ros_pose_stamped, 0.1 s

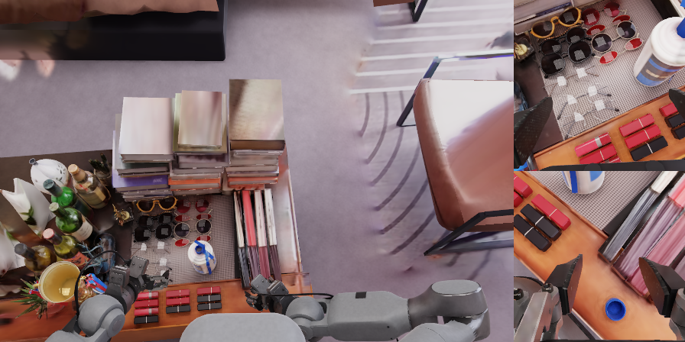R 290 -11 111, 40 40 -83, 71 -71 0, 55. L 331 284 198, 55 -15 -82, -26 -97 0, 100. Camera 40 -12 1480, 42 -1 -91, 0 -100 1
right_pose: {position: {x: 0.2901, y: -0.0108, z: 0.1112}, orientation: {x: -0.883, y: -0.367, z: -0.272, w: 0.113}}
right_gripper: {position: 0.0555}
left_pose: {position: {x: 0.3312, y: 0.2837, z: 0.1976}, orientation: {x: 0.946, y: -0.125, z: 0.297, w: 0.041}}
left_gripper: {position: 0.1004}

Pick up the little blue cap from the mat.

right_pose: {position: {x: 0.2755, y: -0.0309, z: 0.0938}, orientation: {x: -0.885, y: -0.368, z: -0.263, w: 0.110}}
right_gripper: {position: 0.0541}
left_pose: {position: {x: 0.3314, y: 0.2838, z: 0.1977}, orientation: {x: 0.945, y: -0.125, z: 0.298, w: 0.041}}
